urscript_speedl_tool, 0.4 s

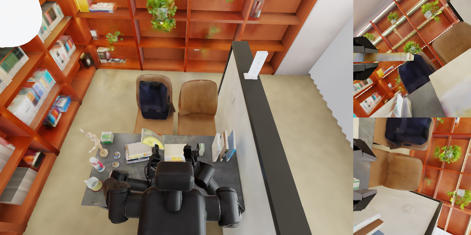R 114 1076 520, 17 33 93, 97 -24 -9, 51. L -154 1242 585, -2 6 100, -59 80 -6, 18. Camera 1406, 1 82 57, 100 -1 0

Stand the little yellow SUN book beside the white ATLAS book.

speedl(in_tool([0.017, -0.142, -0.037, 0.37, 0.03, 0.14]), a=5) # right
rq_move(136) # right
speedl(in_tool([0.130, -0.085, -0.003, 0.46, 0.02, 0.91]), a=5) # left
rq_move(255) # left
